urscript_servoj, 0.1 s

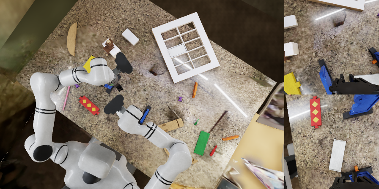R joints 100 78 -133 -83 -72 -92 188, 262 -7 151, -5 5 -100, 96 -26 -6, 24. L joints -85 -70 120 68 85 103 157, 379 123 171, 4 -7 -100, -48 -88 4, 20. Camera 292 -54 1163, 10 5 -99, 48 -88 1
servoj([1.7366, 1.3540, -2.3142, -1.4427, -1.2617, -1.6035, 3.2839]) # right
rq_move(155) # right
servoj([-1.4917, -1.2304, 2.0964, 1.1800, 1.4902, 1.7999, 2.7387]) # left
rq_move(173) # left

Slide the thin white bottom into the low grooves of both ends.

servoj([1.8228, 1.5106, -2.3798, -1.2794, -1.3008, -1.6331, 3.3297]) # right
rq_move(156) # right
servoj([-1.5101, -1.2081, 2.1065, 1.1211, 1.4880, 1.8435, 2.6708]) # left
rq_move(171) # left
